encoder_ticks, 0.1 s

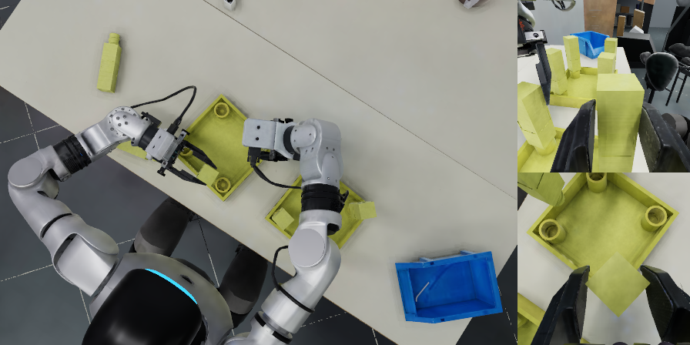R joints -98 -21 104 54 61 -8 76, 317 36 114, -27 51 -82, 88 47 0, 42. L joints -15 67 -27 -7 -58 -12 -64, 210 82 150, 3 -99 -10, -100 -3 3, 31. Camera 228 -22 1043, 4 3 -100, 55 -83 0
933,1807,3236,2663,2740,1951,2909,42,1874,2811,1738,1972,1387,1916,1321,31

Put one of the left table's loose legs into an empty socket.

938,1811,3239,2663,2737,1953,2904,0,1874,2769,1727,1966,1398,1895,1339,0
